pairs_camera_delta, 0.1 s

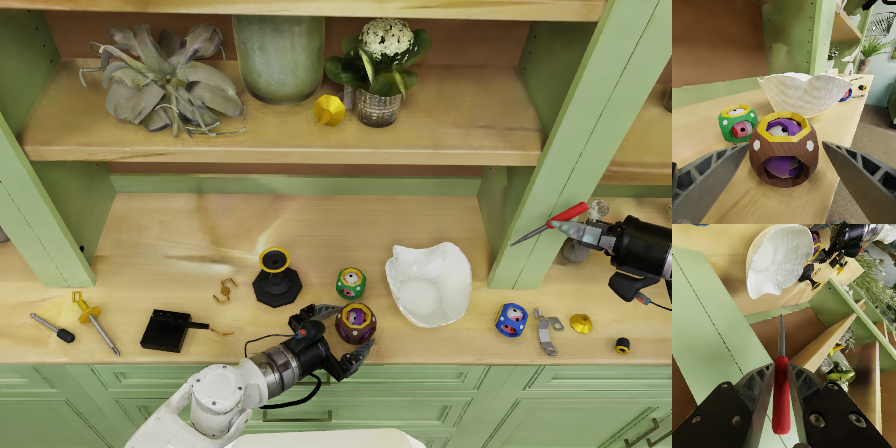R 358 -7 829, -75 -29 60, -63 2 -77, 16. L 31 195 983, 74 -29 61, 64 59 -49, 86. Camera 909, 2 -65 -76

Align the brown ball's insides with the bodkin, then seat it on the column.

R: position x=+0 y=+0 z=+0 grip=-16 | L: position x=+7 y=-4 z=+6 rotation rx=+0.2 ry=+0.0 rz=-0.1 grip=+1
